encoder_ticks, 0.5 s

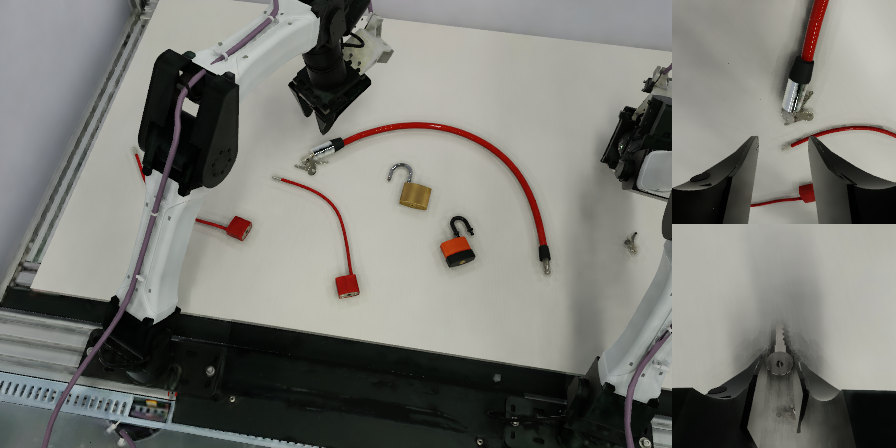R joints -10 120 62 24 1 0, 508 -402 19, 81 -17 -56, -20 -98 1, 20. L joints -23 131 118 -64 3 18, 430 130 95, 21 -12 -97, -65 -76 -5, 40. Camera -197 6 867, 48 7 -87, 16 -99 1
1932,3417,2759,2318,2062,2051,20,1786,3533,3385,1318,2080,2254,40

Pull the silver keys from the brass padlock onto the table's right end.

1930,3423,2762,2331,2038,2043,0,1777,3584,3355,1371,2127,2323,39
